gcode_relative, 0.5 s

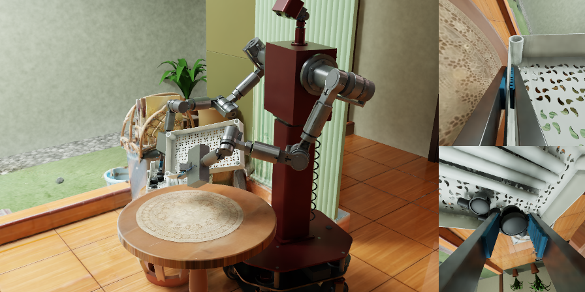R 509 -297 0, 23 18 -96, -10 98 16, 37. L 511 38 107, 34 -75 -57, -23 -65 72, 4. Camera 950 1678 847, -32 -88 -34, -94 34 0

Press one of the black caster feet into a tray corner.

T1 G91 G1 X4.1 Y2.9 Z1.8 A-0.6 B-1.4 C0.4 S0.0
T2 G91 G1 X-0.3 Y-0.1 Z1.7 A-1.2 B1.8 C1.3 S0.0
